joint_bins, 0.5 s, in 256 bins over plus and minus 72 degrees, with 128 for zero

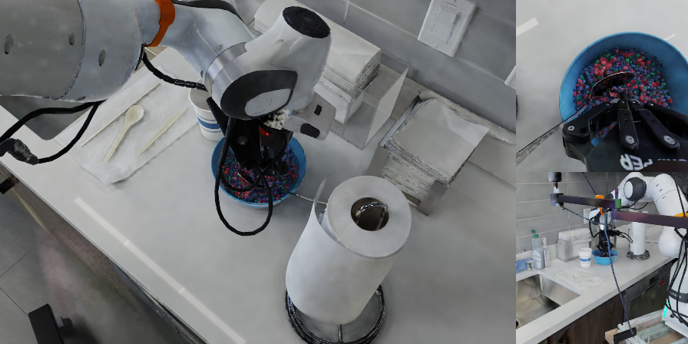R joints -2 44 1 -84 0 118 5, 664 0 40, -20 2 -98, 11 99 0, 0. Camera 417 -410 825, 27 44 -85, 86 -51 1

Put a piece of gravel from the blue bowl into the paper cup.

128 128 128 128 128 128 128 0
